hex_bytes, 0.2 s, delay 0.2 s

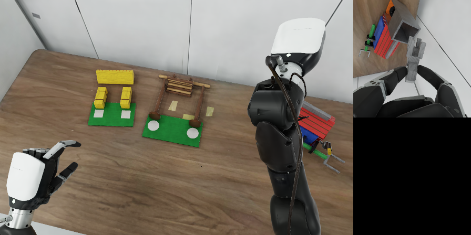R 273 466 408, 56 80 24, 5 -32 95, 13, tips -7 138 176, -4 172 170, -12 129 110, -34 125 105, -51 127 109. L -248 599 217, 61 60 52, 25 -76 60, 47, tips 55 122 171, 51 190 164, 41 132 105, 62 129 97, 78 128 96. Camera 764, 0 88 48, 100 0 0

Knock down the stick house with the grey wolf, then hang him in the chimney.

77D83085F8E09008B6FFF80080080080080080080080080080080080080080080080080080080080080083A800800800800800800800800800800800800800800800
